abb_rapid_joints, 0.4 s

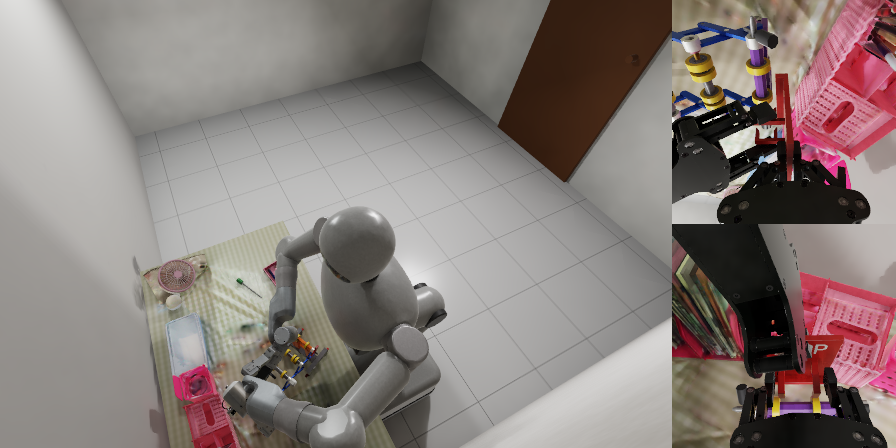R joints 34 26 -74 -101 60 20 -46, 472 45 225, 78 38 -50, 44 -90 1, 46. L joints -102 19 126 -77 91 -44 19, 496 60 251, 12 -25 -96, 90 44 0, 5. Camera 327 463 1615, -26 -56 -79, -90 43 0
T_ROB_R: MoveAbsJ [34.5,25.6,-73.8,-100.8,60.4,20.5,-45.6], vmax, fine, tool0;
T_ROB_R: g_MoveTo 46.4;
T_ROB_L: MoveAbsJ [-102.2,19.3,126.5,-76.9,90.9,-44.4,19.5], vmax, fine, tool0;
T_ROB_L: g_MoveTo 4.7;

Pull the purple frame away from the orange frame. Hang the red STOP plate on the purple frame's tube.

T_ROB_R: MoveAbsJ [33.2,28.6,-73.8,-106.7,61.0,21.4,-48.1], vmax, fine, tool0;
T_ROB_R: g_MoveTo 48.1;
T_ROB_L: g_MoveTo 0.0;
